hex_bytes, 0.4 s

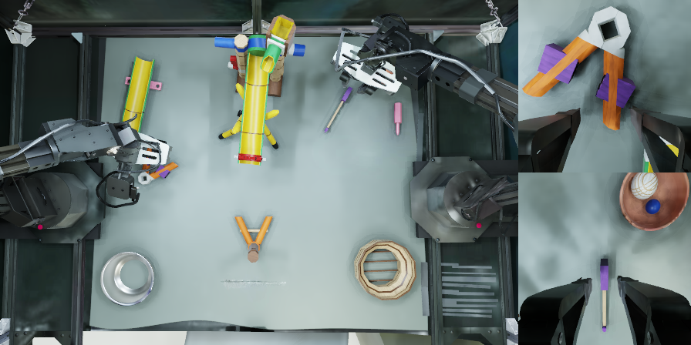R 226 800 266, 0 100 0, 87 0 -50, 25. L -260 838 118, 2 100 2, -98 2 20, 44. Camera 854, 0 100 7, 100 0 0

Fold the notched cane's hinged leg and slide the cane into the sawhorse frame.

80080080080080080093280080380480080080045F
